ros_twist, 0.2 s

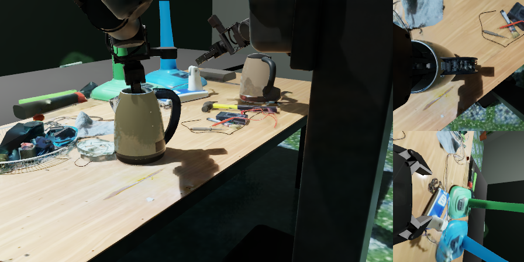R 467 -327 194, 80 21 -56, 25 -97 1, 99. L 285 232 149, -5 -7 -100, -77 64 0, 14. Camera -443 951 436, 55 -76 -33, -81 -59 0

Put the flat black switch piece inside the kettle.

right_twist: {linear: {x: -0.081, y: 0.089, z: -0.040}, angular: {x: -0.07, y: 0.17, z: 0.10}}
right_gripper: {position: 0.057}
left_twist: {linear: {x: -0.003, y: 0.000, z: 0.069}, angular: {x: -0.03, y: 0.04, z: 0.01}}
left_gripper: {position: 0.028}
